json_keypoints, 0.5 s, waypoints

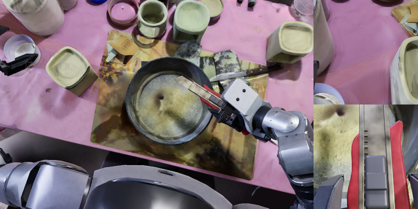R 218 -90 125, 26 62 -74, 92 -39 -1, 41. L 232 338 180, 68 -41 -61, -49 -87 4, 81. Camera 82 14 729, 16 4 -99, 23 -97 0
{"right": {"points": [186.8, -164.4, 213.0, 190.4, -77.6, 124.8, 246.0, -101.5, 124.3]}, "left": {"points": [150.5, 387.0, 253.3, 207.5, 294.0, 182.1, 256.9, 382.4, 178.3]}}

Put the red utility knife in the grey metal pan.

{"right": {"points": [208.1, -124.0, 188.3, 218.5, -50.4, 92.5, 250.5, -64.1, 91.8]}, "left": {"points": [150.5, 387.0, 253.4, 207.5, 293.9, 182.2, 257.0, 382.4, 178.4]}}
